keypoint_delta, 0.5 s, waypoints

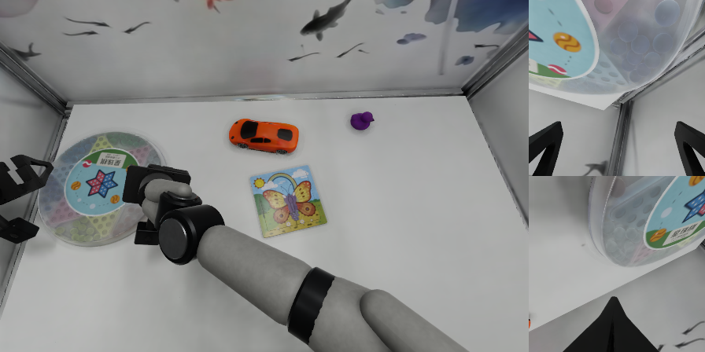R -212 465 199, -36 72 59, -89 -45 -1, 0. L -487 473 200, -6 76 65, -92 21 -33, 89. Camera 551, 1 92 39, 100 -1 0

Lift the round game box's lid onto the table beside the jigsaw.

R500514498501501500501501500 L500504498502500500502499499
